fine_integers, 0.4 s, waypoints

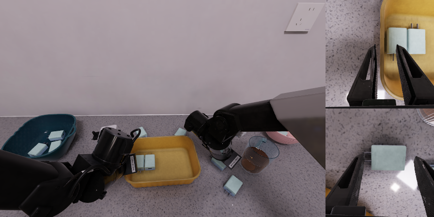R 394 -174 50, 30 -39 -87, -80 -60 -1, 60. L 362 144 87, 68 -7 -73, 7 -98 16, 27. Camera 120 31 489, 77 -1 -64, -1 -100 0
39443,-17446,5024,25469,-12677,6672,6049,36242,14414,8679,28057,1929,11008,2662

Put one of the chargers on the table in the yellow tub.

39338,-17403,2560,25522,-12595,6581,6006,36100,14424,6348,28158,1930,10937,2599
